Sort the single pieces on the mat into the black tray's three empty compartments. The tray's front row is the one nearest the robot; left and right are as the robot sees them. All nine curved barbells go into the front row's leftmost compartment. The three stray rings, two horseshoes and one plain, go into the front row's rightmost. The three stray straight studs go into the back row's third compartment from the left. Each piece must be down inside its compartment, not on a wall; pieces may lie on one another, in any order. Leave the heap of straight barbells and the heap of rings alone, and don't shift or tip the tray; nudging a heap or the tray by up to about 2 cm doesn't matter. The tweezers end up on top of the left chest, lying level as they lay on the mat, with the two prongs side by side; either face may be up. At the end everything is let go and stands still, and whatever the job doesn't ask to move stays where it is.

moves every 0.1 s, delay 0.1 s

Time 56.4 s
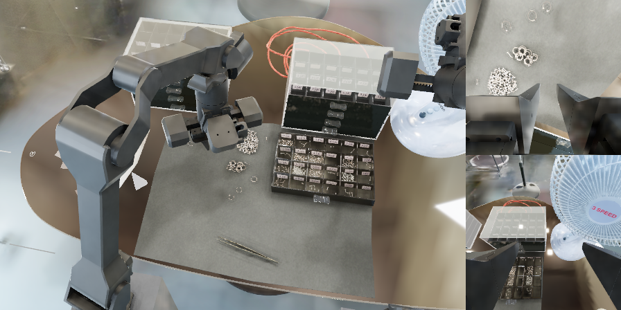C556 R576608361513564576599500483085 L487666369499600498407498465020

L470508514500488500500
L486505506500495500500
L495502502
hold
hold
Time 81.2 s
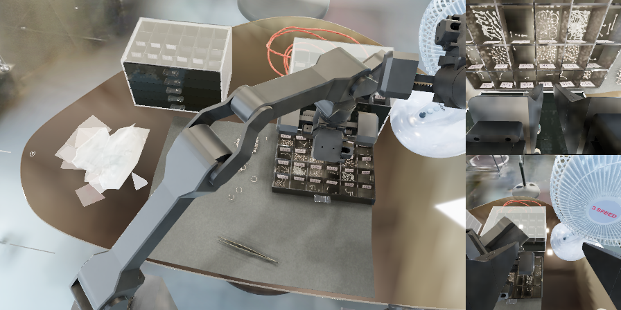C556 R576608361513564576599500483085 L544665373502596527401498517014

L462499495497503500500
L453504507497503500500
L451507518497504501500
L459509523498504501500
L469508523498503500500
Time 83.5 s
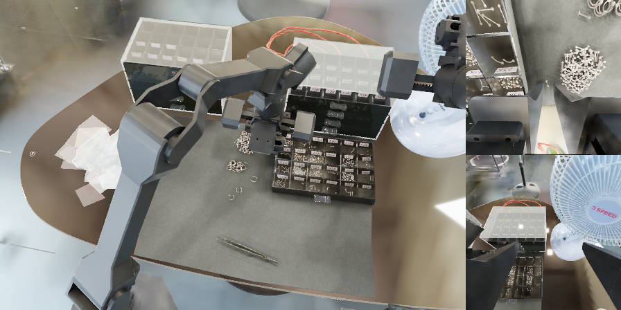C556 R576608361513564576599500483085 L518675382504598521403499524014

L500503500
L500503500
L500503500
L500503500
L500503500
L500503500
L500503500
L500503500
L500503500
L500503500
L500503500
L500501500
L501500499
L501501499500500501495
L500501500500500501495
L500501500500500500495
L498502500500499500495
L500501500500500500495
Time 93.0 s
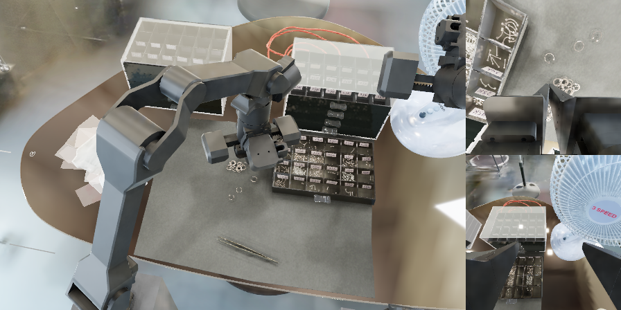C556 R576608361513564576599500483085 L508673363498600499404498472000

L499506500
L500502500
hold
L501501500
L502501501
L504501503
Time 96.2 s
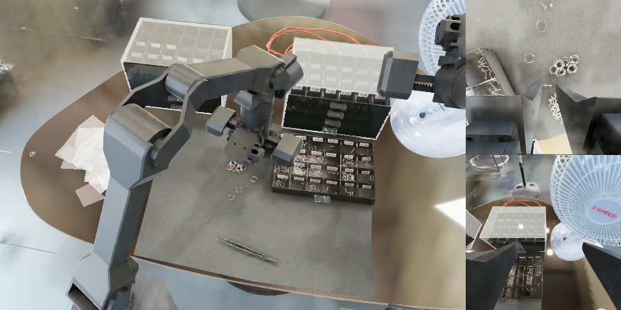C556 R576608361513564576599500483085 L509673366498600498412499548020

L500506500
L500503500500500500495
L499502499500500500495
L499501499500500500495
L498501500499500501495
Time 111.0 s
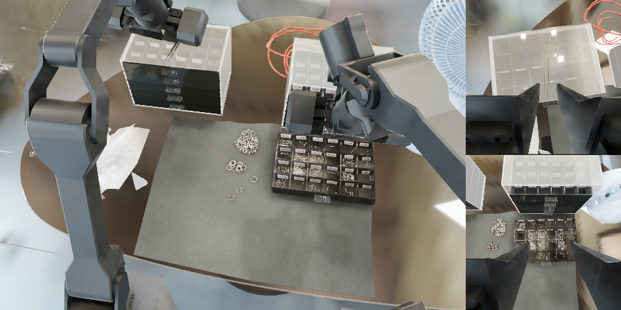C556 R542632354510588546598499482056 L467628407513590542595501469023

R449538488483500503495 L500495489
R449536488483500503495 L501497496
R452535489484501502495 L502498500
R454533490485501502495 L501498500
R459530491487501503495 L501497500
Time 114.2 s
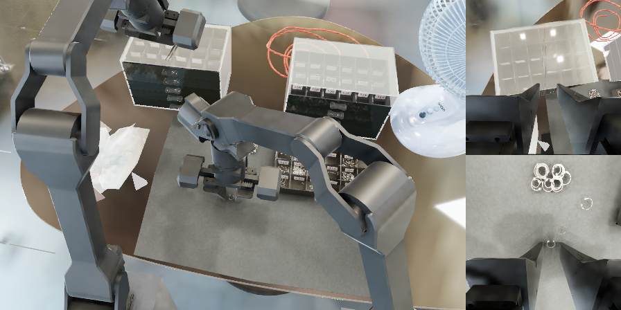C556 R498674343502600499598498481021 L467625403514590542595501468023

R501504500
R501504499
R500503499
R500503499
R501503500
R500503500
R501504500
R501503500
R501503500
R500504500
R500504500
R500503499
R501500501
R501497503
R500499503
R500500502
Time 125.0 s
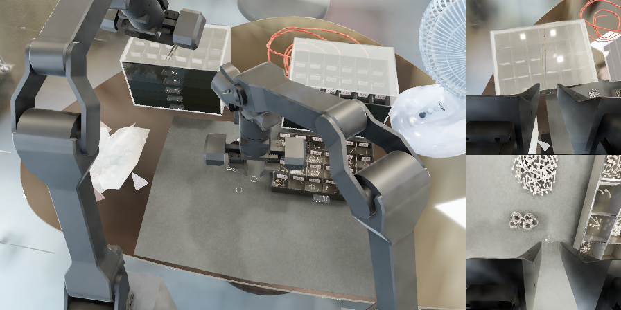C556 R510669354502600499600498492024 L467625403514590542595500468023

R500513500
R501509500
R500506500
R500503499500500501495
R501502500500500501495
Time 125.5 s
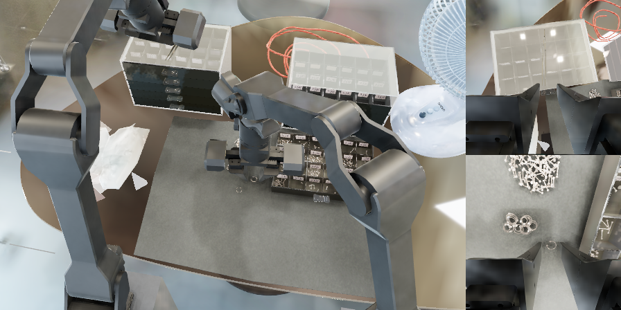C556 R509674354502600499600498492022 L467625403514590542595500468023

R500502500500500500495
R502502500499500499495
R502502500499500499495
R502502499499500499495
R502502500500501499495
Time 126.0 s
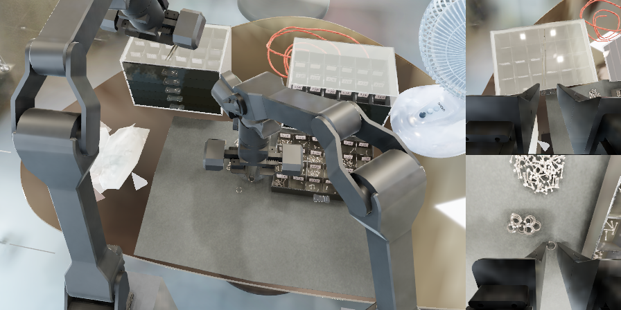C556 R509674354500600499600500492012 L467625403514590542595500468023

R502502500500501499495
R502501500500500499495
R503502499499500499495
R502502499499500499495
R502501500500500499508
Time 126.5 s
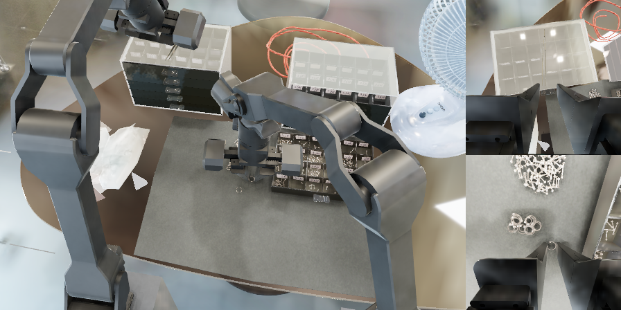C556 R508674354500600499600500492011 L467625403514590542595500468023

R502501500
R502502499
R502502500
R502502499
R502501499
R502501500
R502501500
R502502500
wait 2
R501501499
R501488499
R501475499
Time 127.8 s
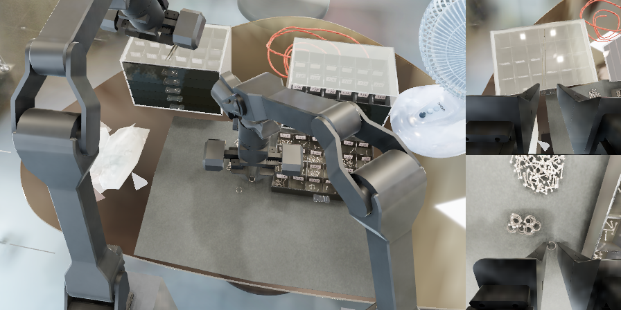C556 R509674354501600499600499492011 L467625403514590542595500468023

R501473499
R499477497
R503488491
R507494485500500501500
R516498476
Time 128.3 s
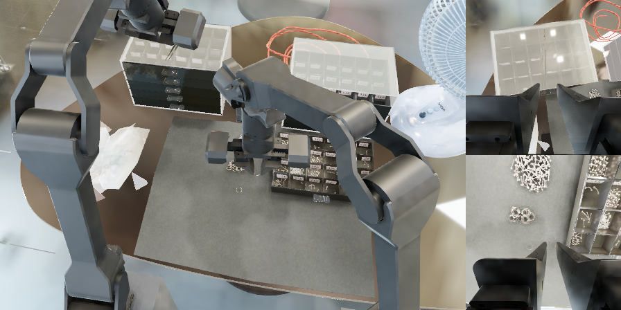C556 R511665352503600499600497492011 L467625403514590542595500468023

R523499471500501501500
R537499471
R546498473500502501500
R556498482
R561499489500502501500
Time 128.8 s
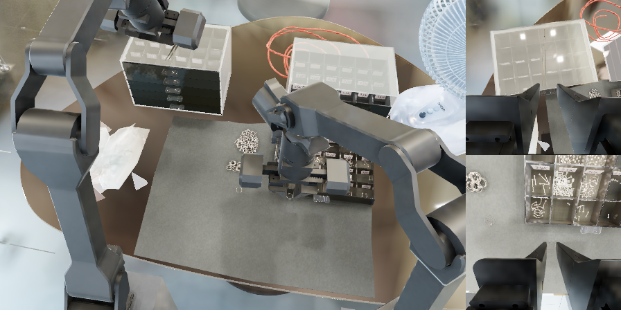C556 R529665338502600498599498489011 L467625403514590542595500468023

R561498501
R558498508501501501500
R548498515
R540499518501501500500
R527500518
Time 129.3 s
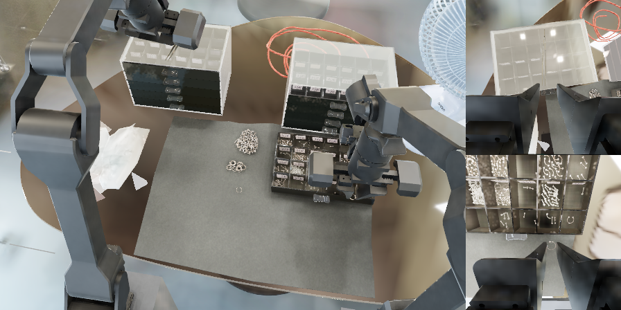C556 R556665338501600498599499487011 L467625403514590542595500468023

R519501515
R509506510
R503510506
R500512503
R499511502
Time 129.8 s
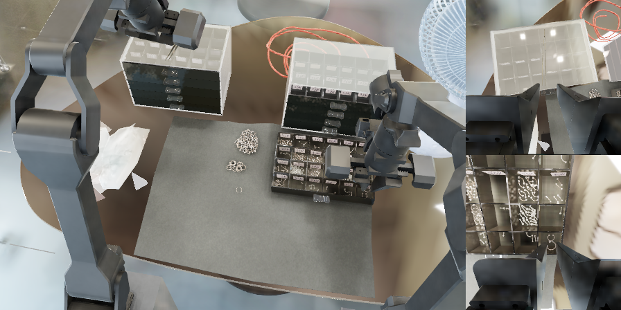C556 R564668344501600498599499486011 L467625403514590542595500468023

R499506501
hold
R499499501
R498498501
R498498501
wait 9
R500500500500500500514
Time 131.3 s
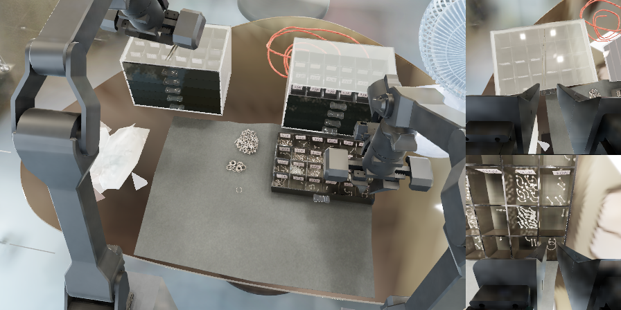C556 R564670344501600499599499486011 L467625403514590542595500468023

R501500499499501500507
R500498499
R500497500
R500489500
R500481500
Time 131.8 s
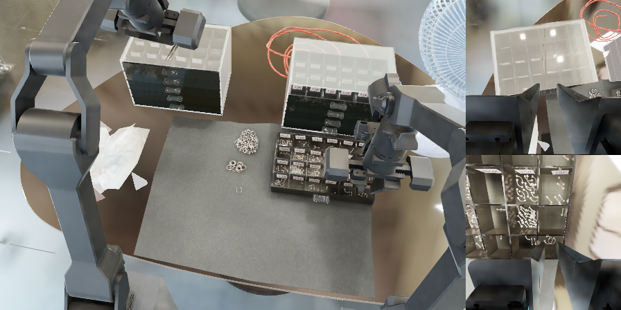C556 R564670344501600498599499486016 L467625403514590542595500468023

R497484500
R494492500
R483497501
R474499501
R461500501500501500508
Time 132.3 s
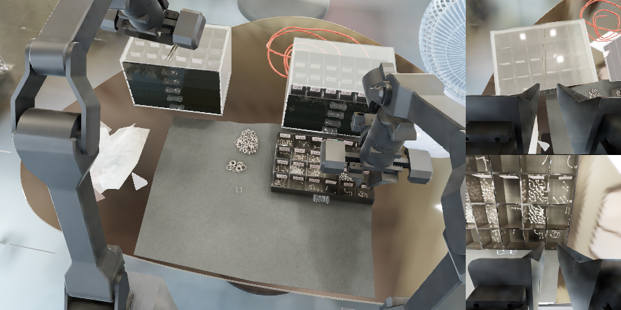C556 R560664345501600498599499486016 L467625403514590542595500468023

R452500501500502500508
R441500501
R435501501500502500500
R431501501500503500500
R430500502
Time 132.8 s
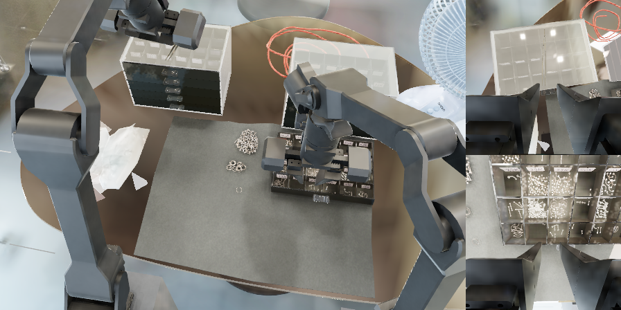C556 R532664346502600499599498483024 L467625403514590542595500468023

R434503502500502500500
R440506501
R457508501500502500500
R470508501
R487505501
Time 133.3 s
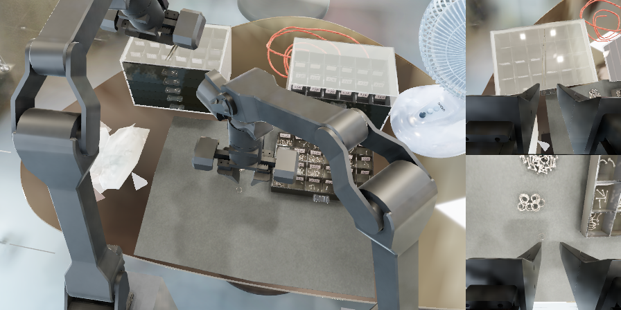C556 R504667347502600499598498480024 L467625403514590542595500468023

R496502500
hold
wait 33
R500503500
R500506501
R501510501
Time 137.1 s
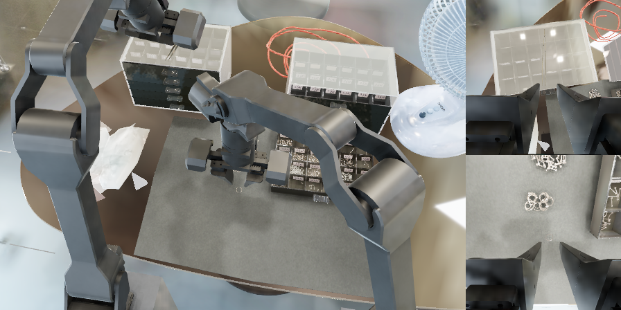C556 R502668348502600499598498480024 L467625403514590542595500468023

R501514501
R501514501
R500513501
R500509500
R500506500
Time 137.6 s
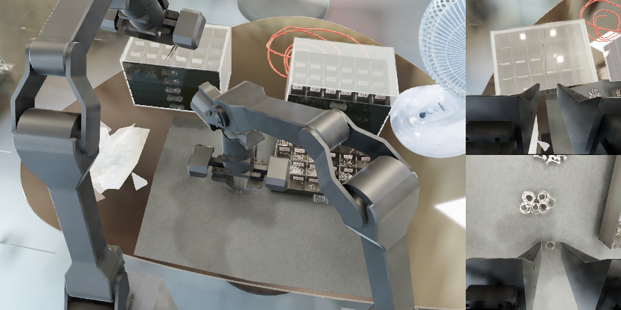C556 R502674348502600499598498480024 L467625403514590542595500468023

R500503500499500500495
R500501500499500500495
R500502500500500500495
R502502500500501499495
R502502499500500499495
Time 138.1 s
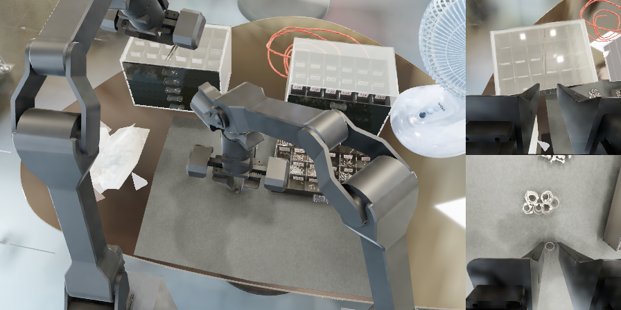C556 R501674348500600499598500480015 L467625403514590542595500468023

R501501501500500500495
R501502500499500499495
R502502500500501499495
R502501500500501499495
R502502499500500499495
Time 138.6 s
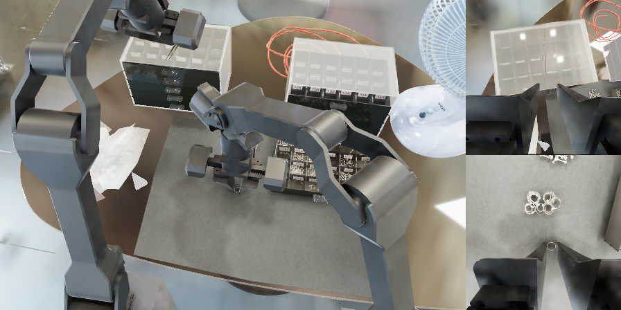C556 R501674348500600500598500480011 L467625403514590542595500468023

R502502500499500500495
R501501500499500500508
R502501500
R502502500
R502502500
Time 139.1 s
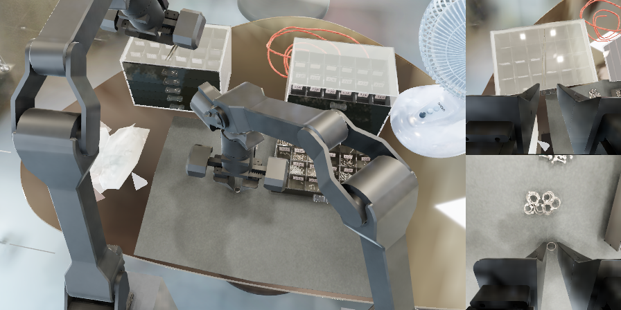C556 R501674348500600499598500480011 L467625403514590542595500468023

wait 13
R501488499
R501475499
R510473496
R518477491
R536489484501499500500
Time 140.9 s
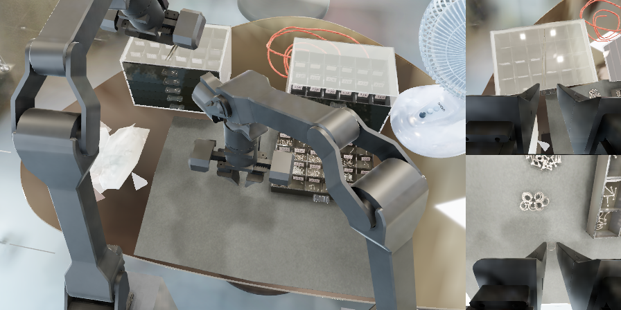C556 R503668347502600498598498479011 L467625403514590542595500468023

R549496480
R561499480500498501500
R567498481
R569498488500498501500
R567499494501497501500
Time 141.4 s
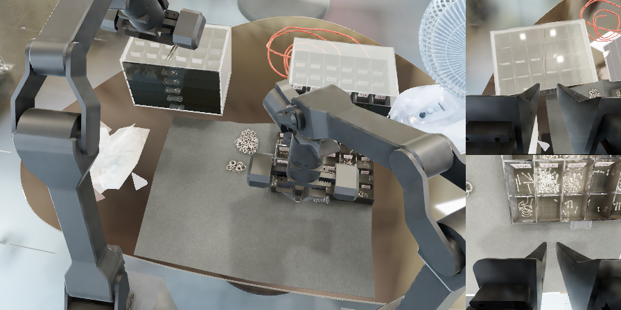C556 R533665337502600498598497481011 L467625403514590542595500468023

R560498504501497501500
R554499510
R540498518
R530499520
R517499518501498501500
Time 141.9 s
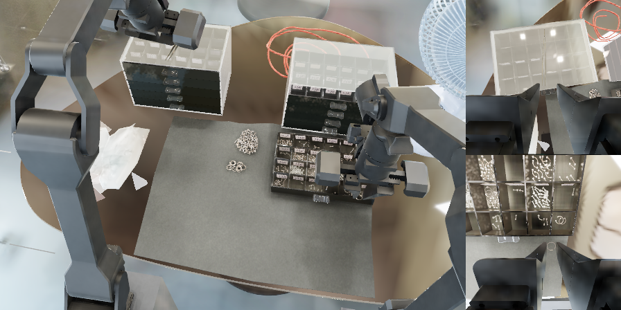C556 R560665340501600498599498484011 L467625403514590542595500468023

R511501514
R505507509
R502511506
R500512503
R499511501
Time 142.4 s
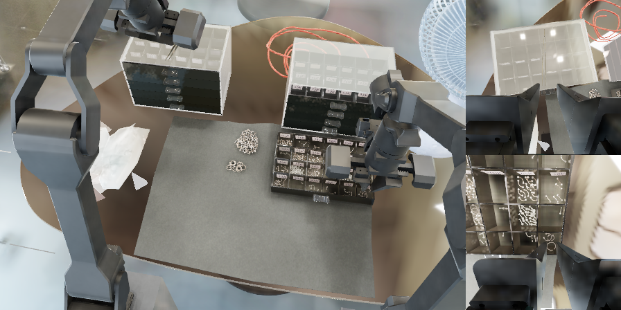C556 R565668344501600497599499486011 L467625403514590542595500468023

R499506501
hold
R499498501
R499498501
hold
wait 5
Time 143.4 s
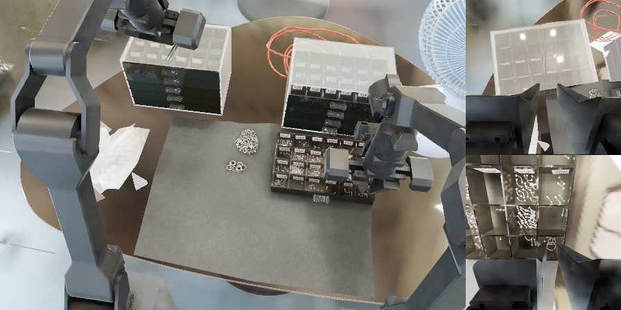C556 R564670344500600498599499485011 L467625403514590542595500468023

R500500500500500500514
R500500500500500500507
R500499500
R500497500
R500473500
R500452500
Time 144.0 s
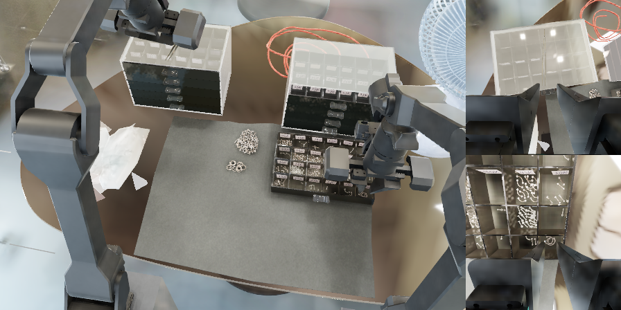C556 R564670344500600498599499486016 L467625403514590542595500468023

R498450493
R497461486
R495478481500500500510
R494490478500500500510
R496499486500500500505
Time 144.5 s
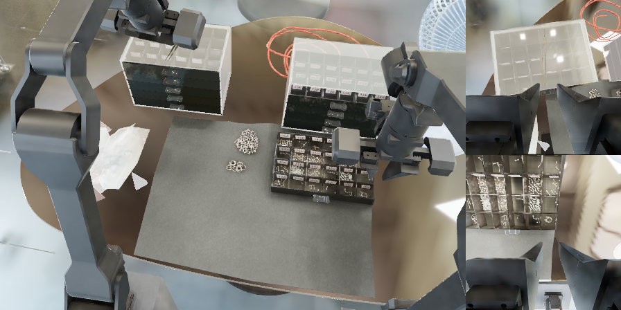C556 R563650339500600499599499486024 L467625403514590542595500468023

R499500496
hold
hold
hold
hold
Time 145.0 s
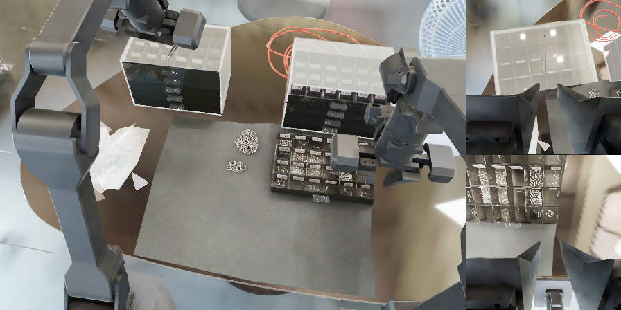C556 R562649337500600499599499486027 L467625403514590542595500468023

hold
hold
hold
hold
hold
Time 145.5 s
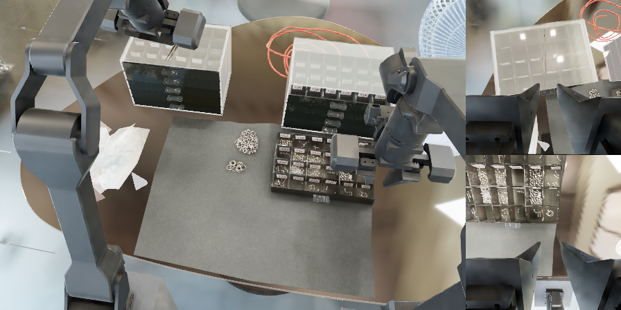C556 R562649337500600499599499486027 L467625403514590542595500468023

hold
hold
hold
hold
hold
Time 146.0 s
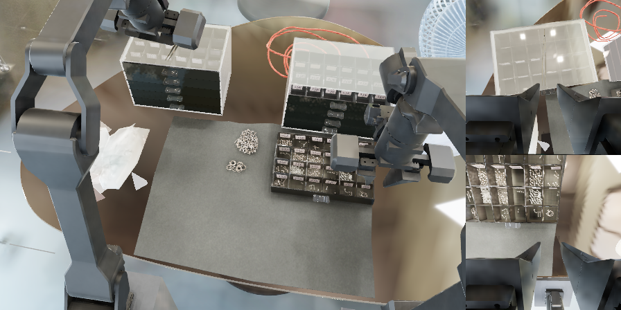C556 R562649337500600499599499486027 L467625403514590542595500468023

done
